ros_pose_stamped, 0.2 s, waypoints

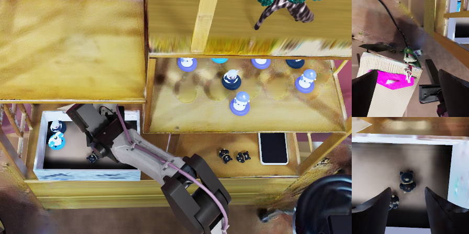R 368 63 77, 64 2 -77, 5 -100 1, 49. L 280 391 308, 45 -4 -89, -3 -100 3, 87. Camera -110 -6 1166, 43 -10 -90, -3 -100 9
right_pose: {position: {x: 0.3678, y: 0.0630, z: 0.0772}, orientation: {x: -0.941, y: -0.028, z: -0.338, w: 0.003}}
right_gripper: {position: 0.0487}
left_pose: {position: {x: 0.2798, y: 0.3907, z: 0.3079}, orientation: {x: 0.972, y: -0.010, z: 0.233, w: 0.016}}
left_gripper: {position: 0.0870}

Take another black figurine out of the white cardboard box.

right_pose: {position: {x: 0.3660, y: 0.0623, z: 0.0491}, orientation: {x: -0.943, y: -0.029, z: -0.333, w: -0.001}}
right_gripper: {position: 0.0482}
left_pose: {position: {x: 0.2799, y: 0.3906, z: 0.3082}, orientation: {x: 0.972, y: -0.010, z: 0.234, w: 0.016}}
